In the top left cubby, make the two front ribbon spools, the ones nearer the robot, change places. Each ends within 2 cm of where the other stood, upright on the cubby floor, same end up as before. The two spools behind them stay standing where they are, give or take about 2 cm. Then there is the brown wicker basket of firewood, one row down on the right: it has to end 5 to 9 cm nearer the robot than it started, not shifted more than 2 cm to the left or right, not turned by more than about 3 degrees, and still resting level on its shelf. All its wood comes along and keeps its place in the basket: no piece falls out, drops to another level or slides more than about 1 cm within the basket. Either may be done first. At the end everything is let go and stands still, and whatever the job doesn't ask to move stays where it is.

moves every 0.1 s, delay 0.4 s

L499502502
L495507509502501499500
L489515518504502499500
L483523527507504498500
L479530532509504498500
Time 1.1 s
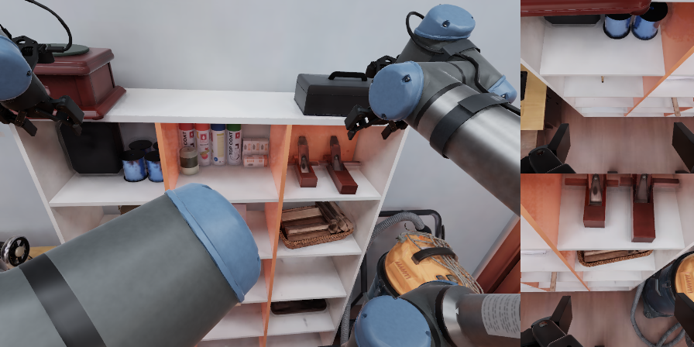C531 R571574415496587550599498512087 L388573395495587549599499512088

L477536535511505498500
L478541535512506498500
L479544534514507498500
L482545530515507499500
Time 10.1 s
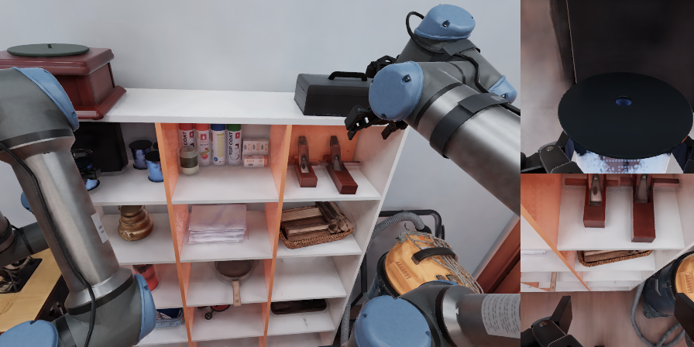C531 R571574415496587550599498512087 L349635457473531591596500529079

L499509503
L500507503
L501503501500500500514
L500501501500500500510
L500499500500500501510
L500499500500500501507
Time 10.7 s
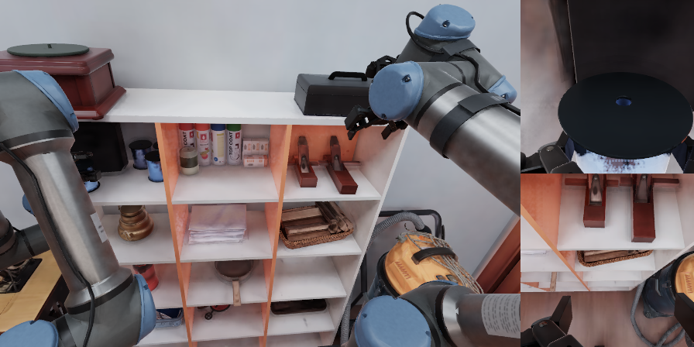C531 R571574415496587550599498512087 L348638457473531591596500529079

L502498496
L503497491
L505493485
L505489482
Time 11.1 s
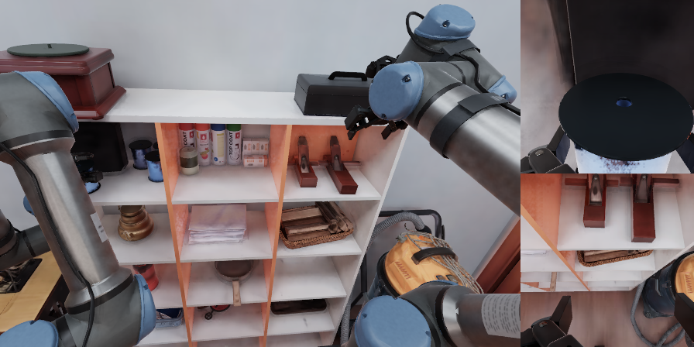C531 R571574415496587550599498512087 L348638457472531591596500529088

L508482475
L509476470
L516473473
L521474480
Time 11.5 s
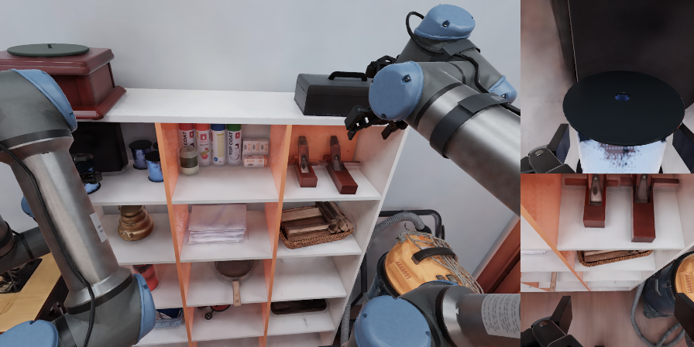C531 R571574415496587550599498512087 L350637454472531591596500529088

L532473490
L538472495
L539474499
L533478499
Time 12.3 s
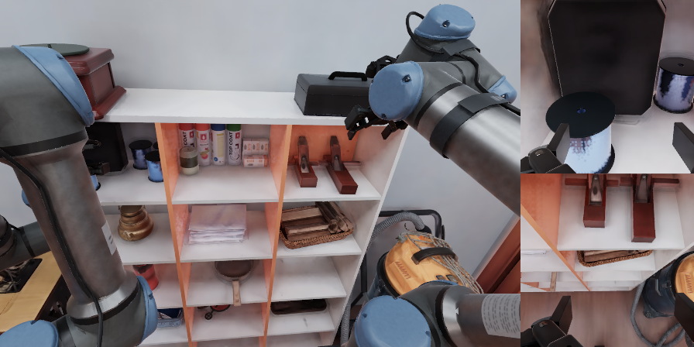C531 R571574415496587550599498512087 L368619442472531591596500529088

hold
hold
L501502502499502500500
L505509509497506500500
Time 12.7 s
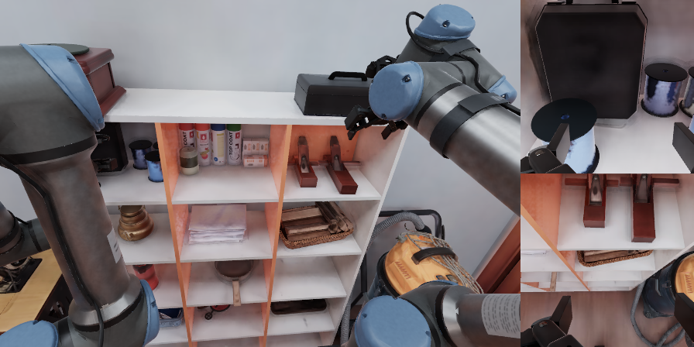C531 R571574415496587550599498512087 L372616442472531591596500529088

L511518518494512501500
L517527526491519502500
L523531529490524502500
L527533530491528502500
L530531529493531501500
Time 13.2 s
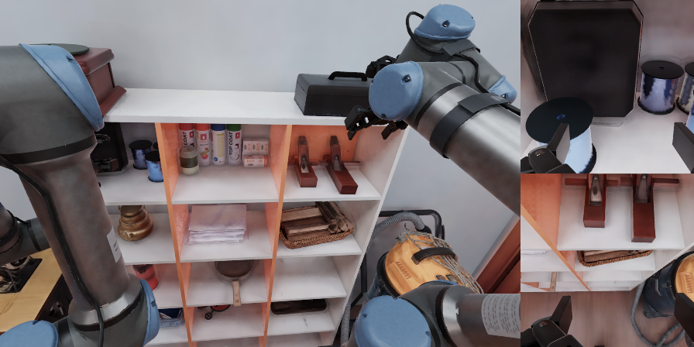C531 R571574415496587550599498512087 L373619445478534591597501523088

L531528527496532499500
L531521524500532497500
L528515520503529495500
L524507517506526495500
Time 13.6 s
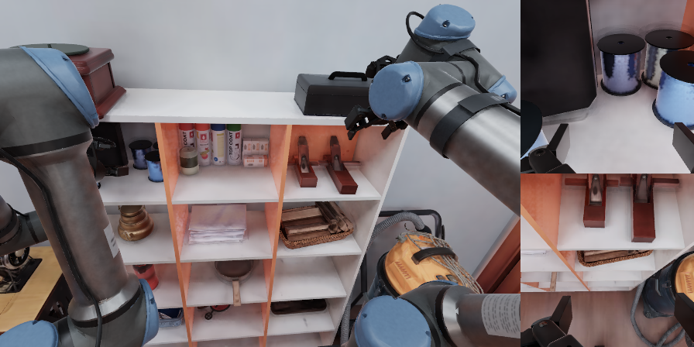C531 R571574415496587550599498512087 L381629454503543590600504494088

L518502514507522494500
L513498512508517494500
L508497509507512495500
L505498505504507497500
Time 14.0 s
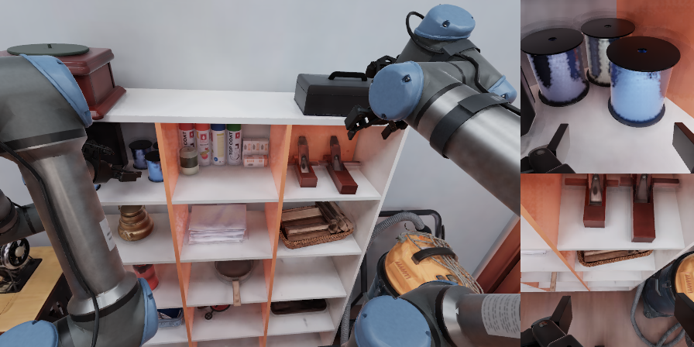C531 R571574415496587550599498512087 L392636463539542582590501457088

L502499502502503499500
hold
hold
hold
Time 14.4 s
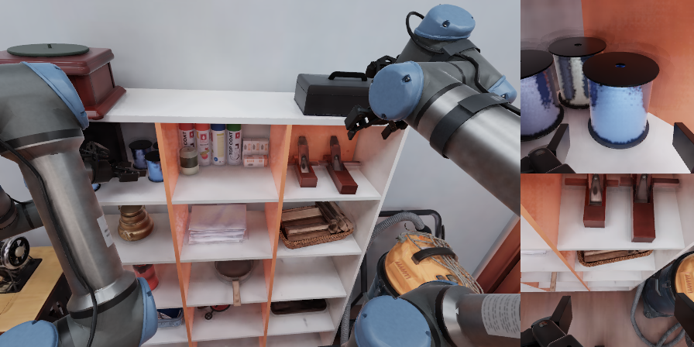C531 R571574415496587550599498512087 L397636467558531575579500439088

hold
L503502504
L506503507
L510504511
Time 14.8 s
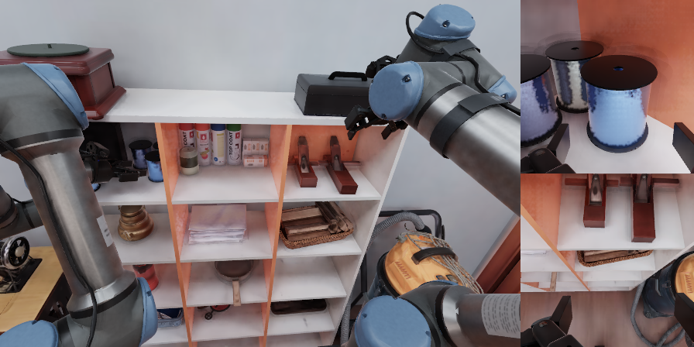C531 R571574415496587550599498512087 L397636467559531575579500438088

L511504511
L511504512
L510503512
L510503513
L511502513
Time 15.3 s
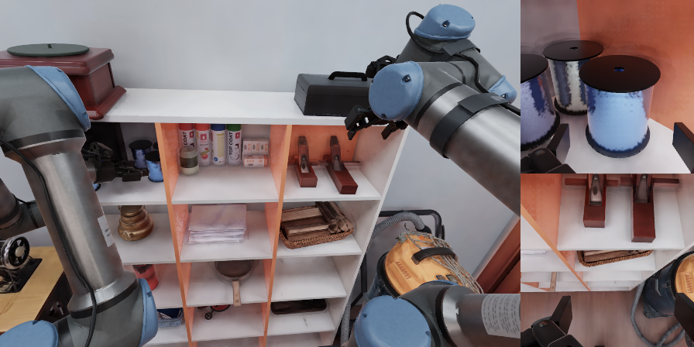C531 R571574415496587550599498512087 L400637470559531575579500438088

L511502513
L511501512
L510501512
L510501512
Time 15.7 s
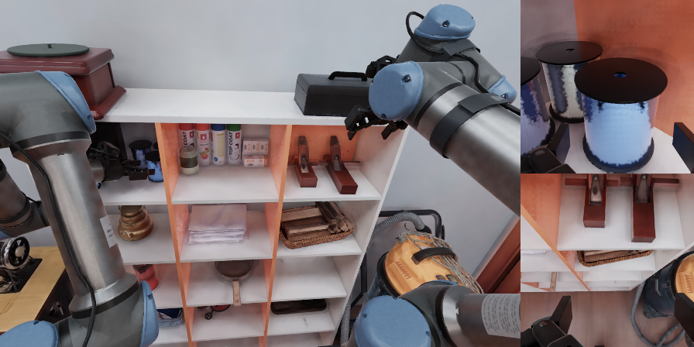C531 R571574415496587550599498512087 L403638474559531575579500438088

L510501513
L510501512
L508501510
L506501507
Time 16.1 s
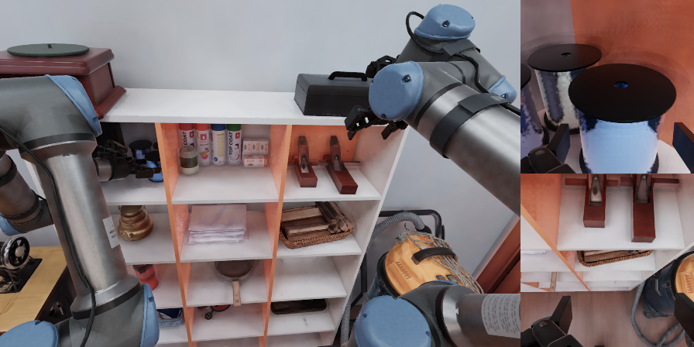C531 R571574415496587550599498512087 L406638478559531575579500438088

L503500504
L502500502
L501499501500500500460
L501499501500500500460
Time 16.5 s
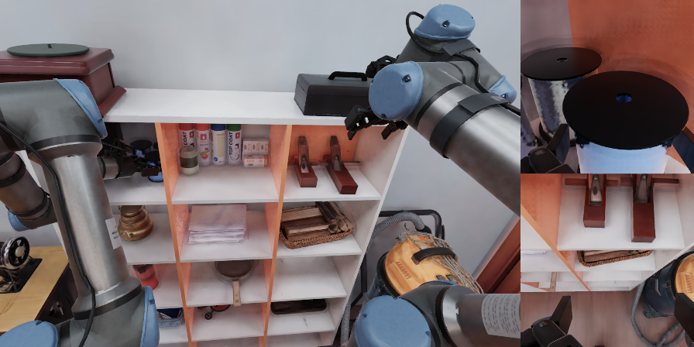C531 R571574415496587550599498512087 L409639482559531575579500438088

L501499500500500500460
L501499500500500500460
L501500500500500500460
L501499500500500500460
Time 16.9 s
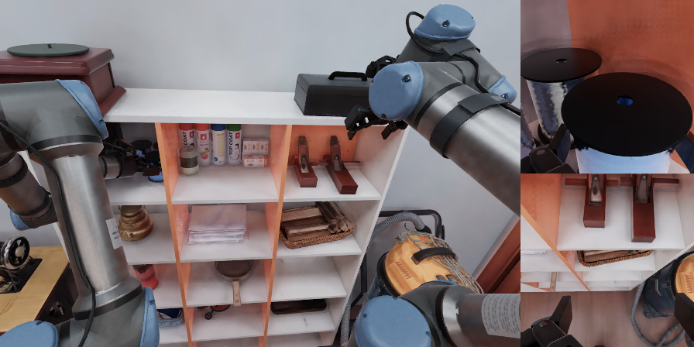C531 R571574415496587550599498512087 L410639482559531575579500438078

L498497499500498500490
L495495497500496500490
L487488493500491501490
L481483490500487501490
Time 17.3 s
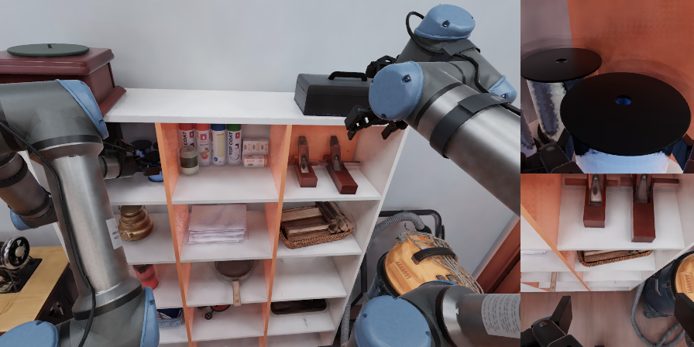C531 R571574415496587550599498512087 L410639482559531575579500438078

L479481488500486501490
L481484489501487500490
L486488492501490500490
L490491495501493500490
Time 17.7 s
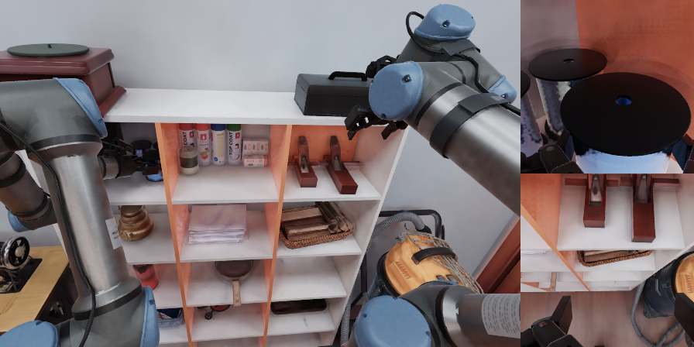C531 R571574415496587550599498512087 L407637481553531579583499444078

L496494498500497500490
L498497499
hold
hold
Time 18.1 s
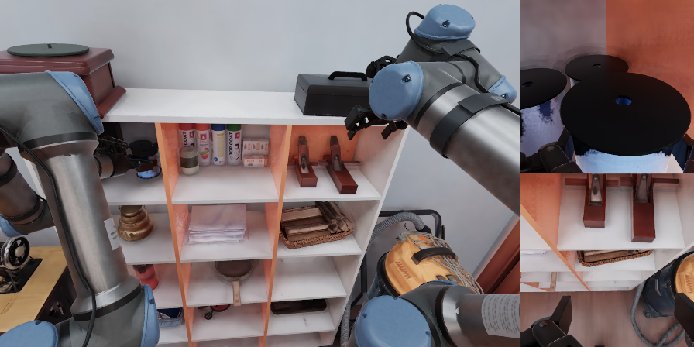C531 R571574415496587550599498512087 L401632477541531586590500457078

hold
L495500501500495500490
L491502501500491500490
L487504502500488500490
L487506502500488500490
L486506502500487500490
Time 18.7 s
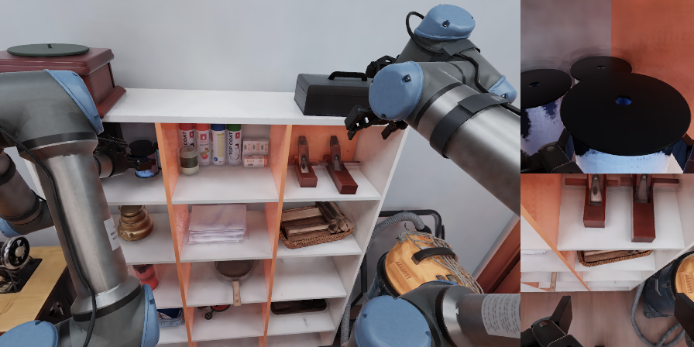C531 R571574415496587550599498512087 L400631477539531587591500459078

L486506501500486500490
L486506501500487500490
L487506501500487500490
L487506501500487500490
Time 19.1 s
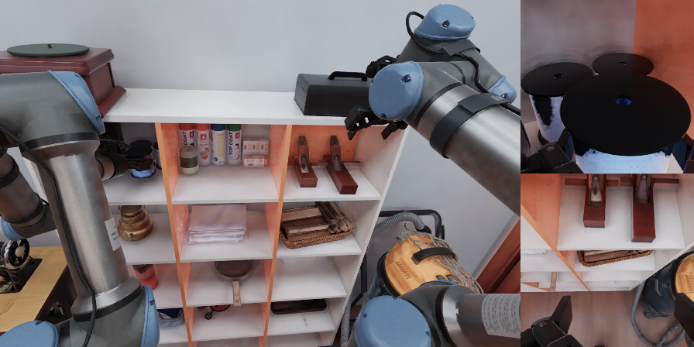C531 R571574415496587550599498512087 L395632477526531591596500473078

L487505501500487500490
L487506503500487500490
L488506505500488500490
L491507508500490500490
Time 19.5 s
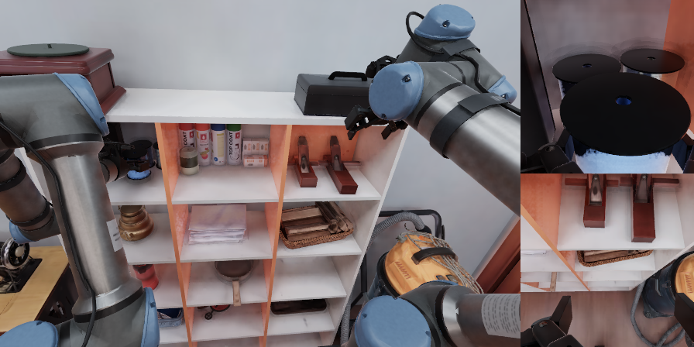C531 R571574415496587550599498512087 L390634478510531595599500489078

L493506509500493500490
L496505508500495500490
L498504506500497500490
L500501503500498500514
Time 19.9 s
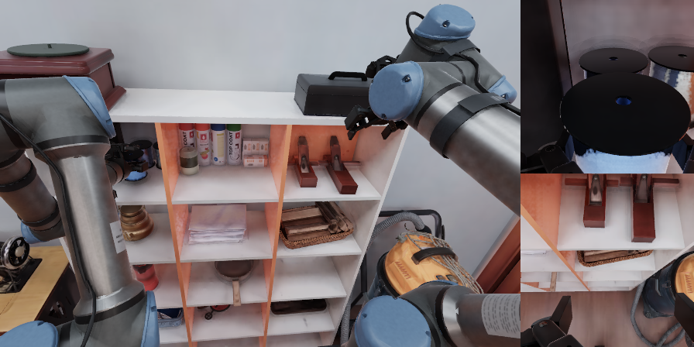C531 R571574415496587550599498512087 L385636479495531595600500505078

L501500502500500500510
L501499501500500500510
L501499501500500500507
L500498495
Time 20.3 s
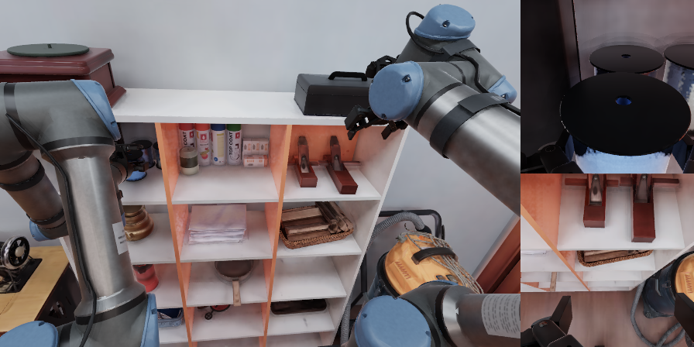C531 R571574415496587550599498512087 L383638481489531594599500511078

L501496490
L502492483
L502488480
L503479469
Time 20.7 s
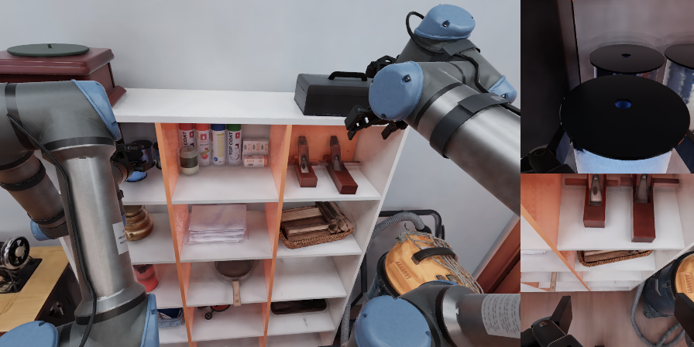C531 R571574415496587550599498512087 L383638481489531594599500512088

L504471460
L500465452500501500500
L497464451500502500500
L494468456500503500500
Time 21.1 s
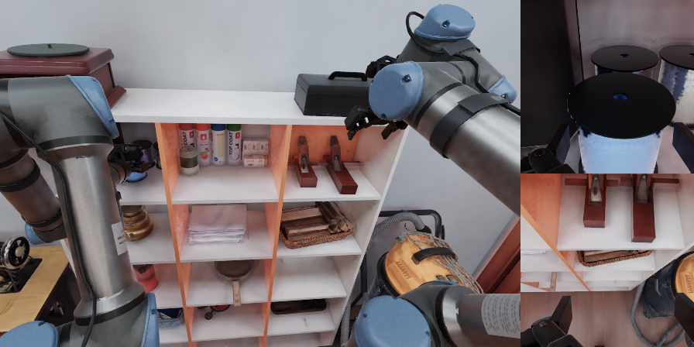C531 R571574415496587550599498512087 L384635474489531594599500512088

L495473463
L496482475
L498487483500501500500
L499495493
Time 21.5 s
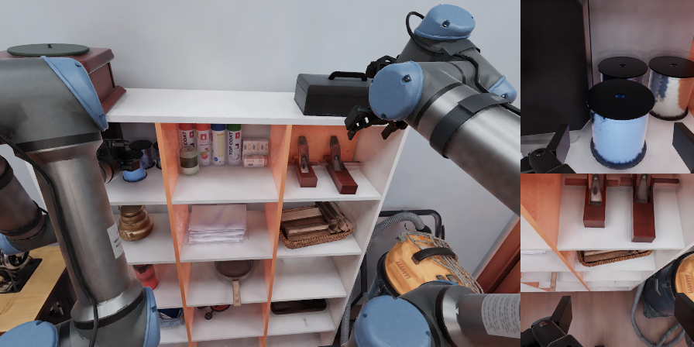C531 R571574415496587550599498512087 L384622456491531595600500510088

L499498497
hold
hold
hold
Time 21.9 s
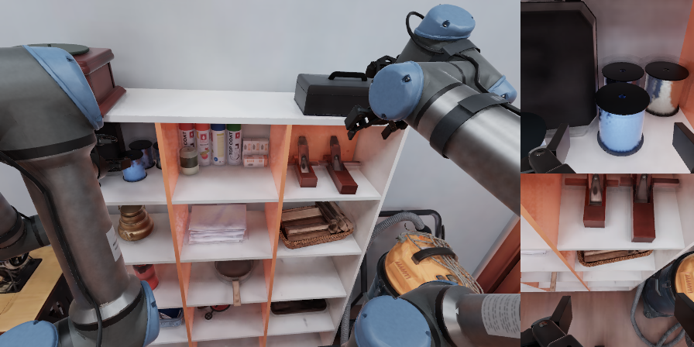C531 R571574415496587550599498512087 L383617450492531595600500508088

hold
L481511495500496500500
L440537482500488500500
L406559465500481500500
L415556462500482500500
L456530477500490500500
L489508493500497500500
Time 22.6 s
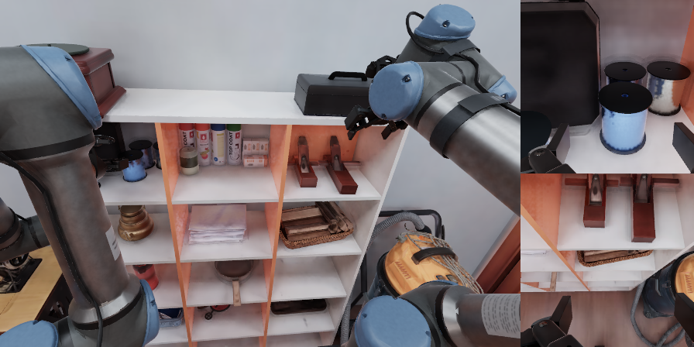C531 R571574415496587550599498512087 L379619448490531594599500511088

hold
hold
hold
hold
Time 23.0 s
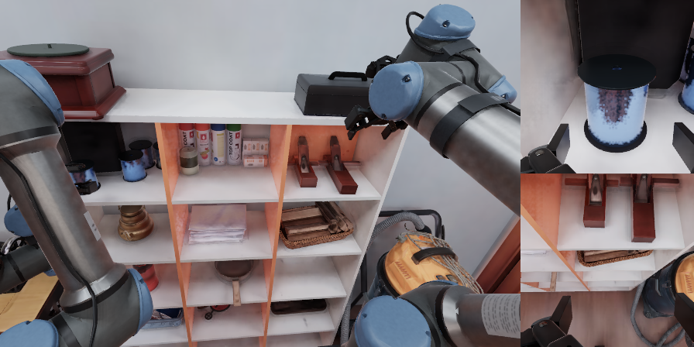C531 R571574415496587550599498512087 L354635438473531591596500528088

L498502505
L497503510
L496505514
L496505514
L495505515
L495505515
L496505515
L496504515
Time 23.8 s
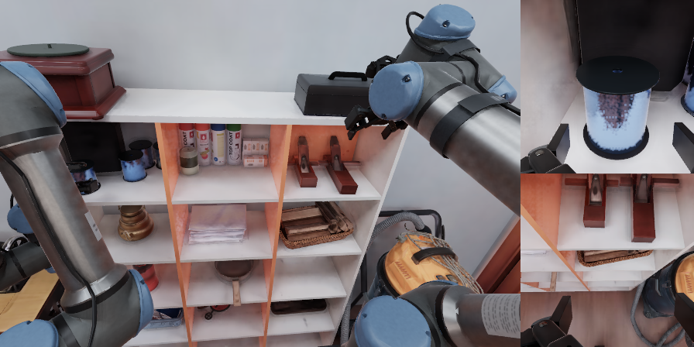C531 R571574415496587550599498512087 L353636441473531591596500529088

L495503515
L495502516
L495502515
L496502516
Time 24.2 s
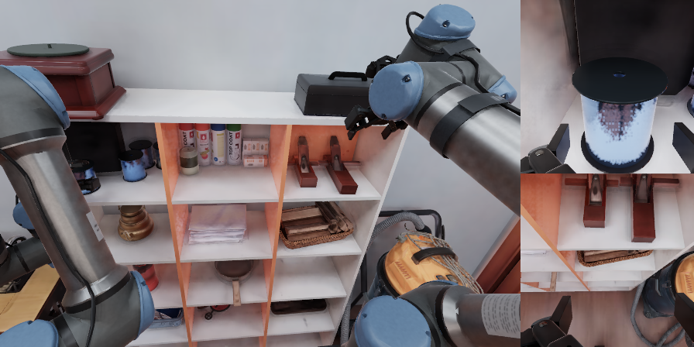C531 R571574415496587550599498512087 L352638447473531591596500529088

L496502515
L496502515
L496502511
L497502508
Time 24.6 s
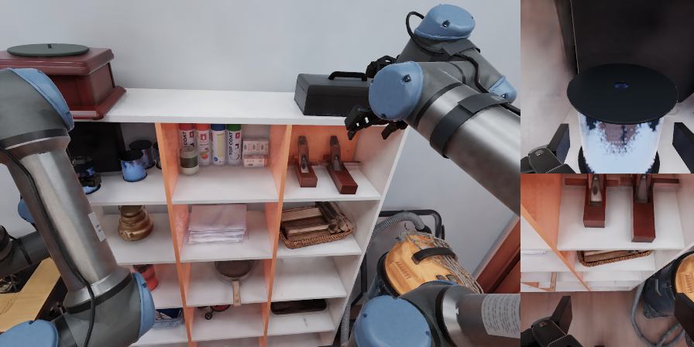C531 R571574415496587550599498512087 L350638452473531591596500529088

L499501504
L500501502
L500501501500500500460
L500500501500500500460
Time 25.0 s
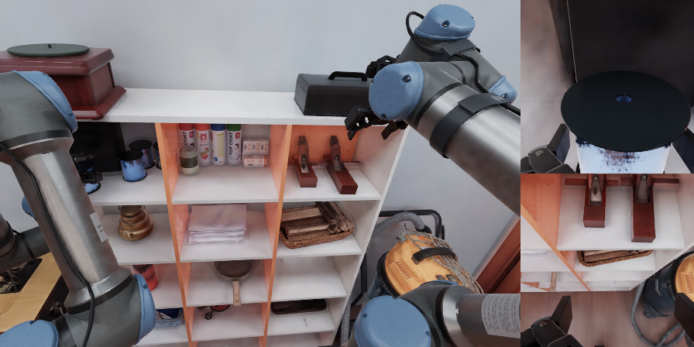C531 R571574415496587550599498512087 L349638456473531591596500529088

L500500501500500500460
L500500500500500500460
L500500500500500500460
L500500500500500500460
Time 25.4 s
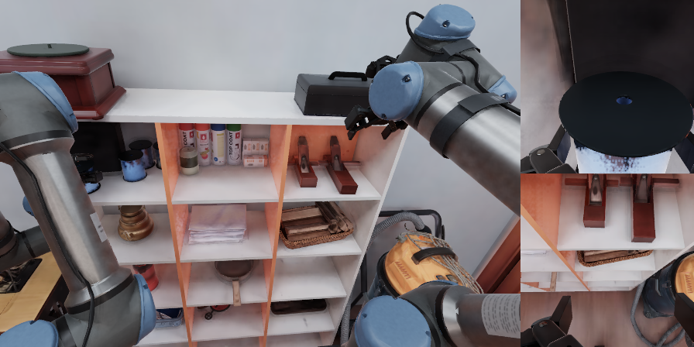C531 R571574415496587550599498512087 L348639457473531591596500528083

L501498497
L503495494
L508489487
L511484483
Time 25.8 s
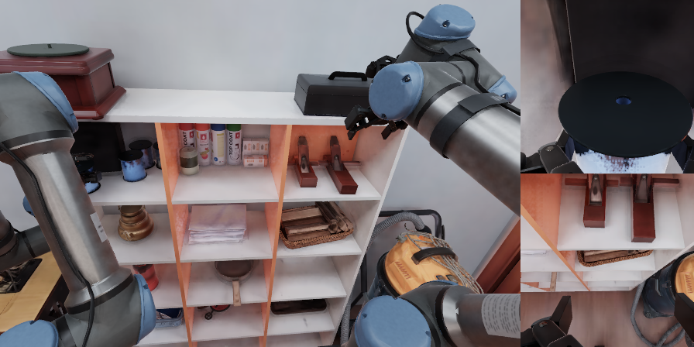C531 R571574415496587550599498512087 L349639457473531591596500529078

L512483481
L510484482
L507489487
L505492491
L502496496
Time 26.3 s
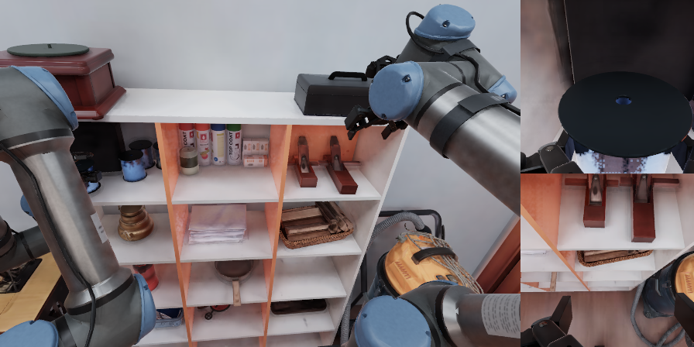C531 R571574415496587550599498512087 L352634452473531591596500528078

L500498498
hold
hold
hold
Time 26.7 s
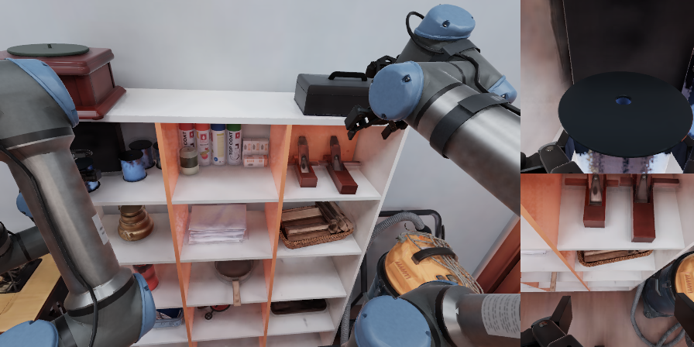C531 R571574415496587550599498512087 L355631448473531591596500528078

L511502505500504500490
L541507516499515501490
L581512527498529501490
L611513530498540501490
L621510522500543499490
L608505510501538499490
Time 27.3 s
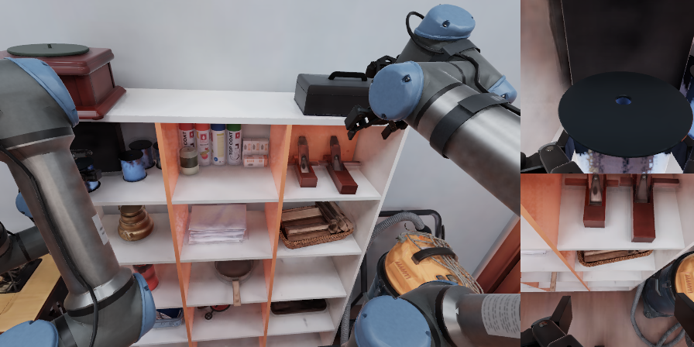C531 R571574415496587550599498512087 L359631450478531592597500523078

L574502502502526499490
L535500500501512500490
L509500500501503500490
hold
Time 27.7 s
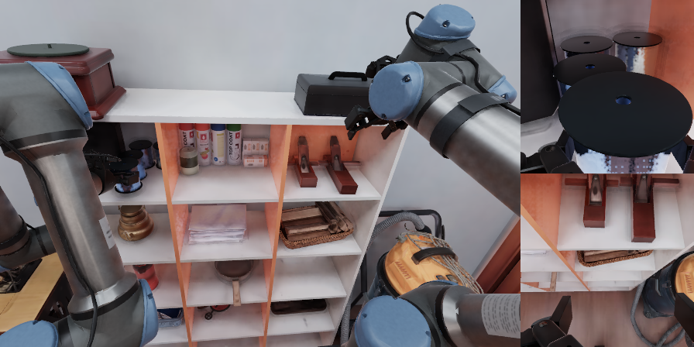C531 R571574415496587550599498512087 L394635458519532593598500479078

hold
hold
hold
L500501505
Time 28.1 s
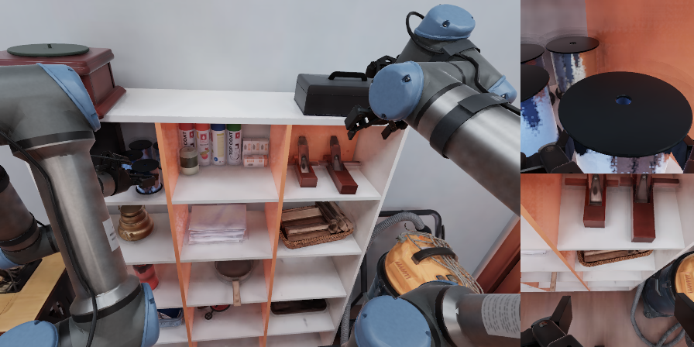C531 R571574415496587550599498512087 L407635458534531589593500464078

L500502510
L500503515
L500504516
L500504516
L500504516
L501504515
